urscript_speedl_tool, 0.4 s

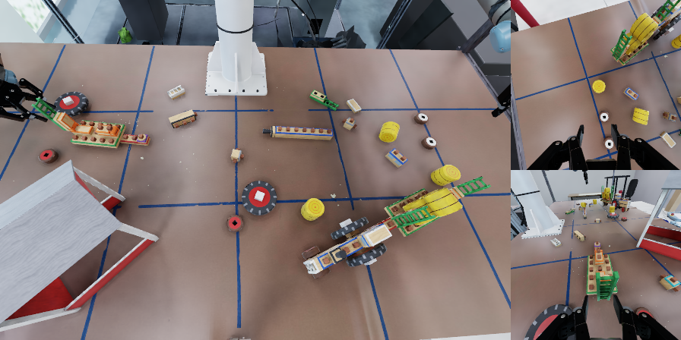R -660 588 470, 70 71 -8, -14 2 -99, 51. L 758 456 408, 1 99 -10, -97 3 25, 58. Camera 700, 4 90 42, 100 -5 0

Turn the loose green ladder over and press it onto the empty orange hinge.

speedl(in_tool([0.056, -0.189, -0.128, -0.32, -0.48, 1.09]), a=5) # right
rq_move(106) # right
speedl(in_tool([-0.045, 0.283, 0.072, -0.06, -0.01, 1.01]), a=5) # left
rq_move(93) # left
